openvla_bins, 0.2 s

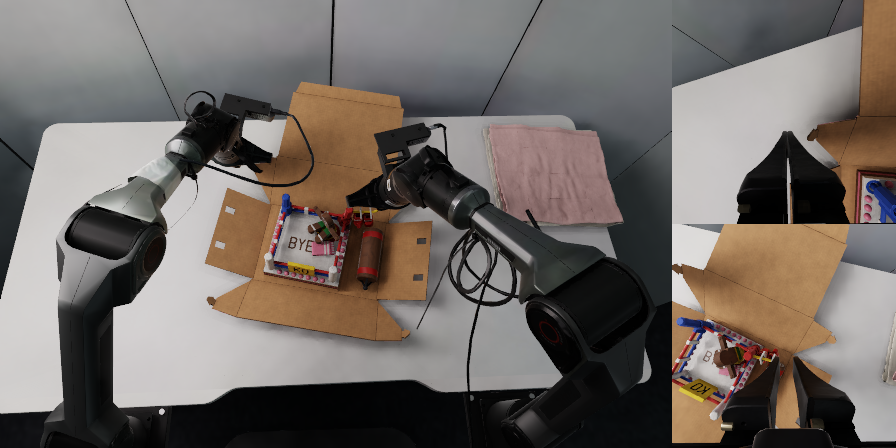R 88 -54 823, -12 5 99, 96 -25 13, 17. L -207 -135 919, -9 6 99, 98 21 7, 0. Camera 859, 3 -41 -91

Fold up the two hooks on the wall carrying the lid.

159 121 149 114 148 153 14 128 128 128 128 127 129 0
